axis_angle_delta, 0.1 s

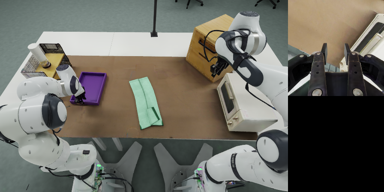R 452 -375 338, 0 0 -100, 51 -86 0, 34. L 441 490 44, -1 -2 -100, -100 5 1, 40. Camera -165 16 1008, 56 2 -83, 3 -100 -1

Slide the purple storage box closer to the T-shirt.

right position: 0.0 0.0 0.0; rotation: -0.72 -0.69 0.10 0.1; gripper: 3.3
left position: -0.2 0.4 -1.1; rotation: 0.65 -0.29 -0.70 0.9; gripper: 4.0
